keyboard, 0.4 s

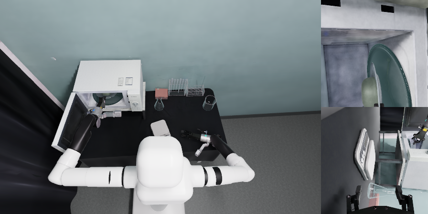R 196 1288 500, -95 15 27, -15 -99 4, 69. L -384 1064 680, 6 38 92, -2 93 -37, 3. Camera 1368, 1 87 50, 100 -1 0

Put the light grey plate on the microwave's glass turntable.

L> d1 f9 w4 x3
